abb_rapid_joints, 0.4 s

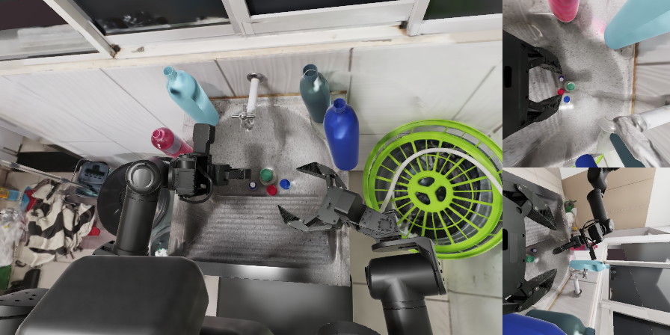R joints 28 -23 -3 -122 -11 5 56, 322 -87 160, 41 89 -23, 91 -42 0, 95. L joints -11 10 -12 -102 78 80 57, 399 66 -3, 30 -25 -92, -15 -97 21, 57. Camera 150 -200 948, 26 23 -94, 6 -97 -22
T_ROB_R: MoveAbsJ [28.2,-23.3,-3.2,-122.4,-11.5,5.3,55.8], vmax, fine, tool0;
T_ROB_R: g_MoveTo 94.6;
T_ROB_L: MoveAbsJ [-11.3,10.2,-12.2,-101.8,77.8,80.1,56.6], vmax, fine, tool0;
T_ROB_L: g_MoveTo 56.9;

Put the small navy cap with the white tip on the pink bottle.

T_ROB_R: MoveAbsJ [27.8,-23.4,-3.0,-122.4,-11.6,5.7,55.9], vmax, fine, tool0;
T_ROB_L: MoveAbsJ [-6.3,7.1,-34.0,-91.0,53.0,51.9,60.0], vmax, fine, tool0;
T_ROB_L: g_MoveTo 49.3;
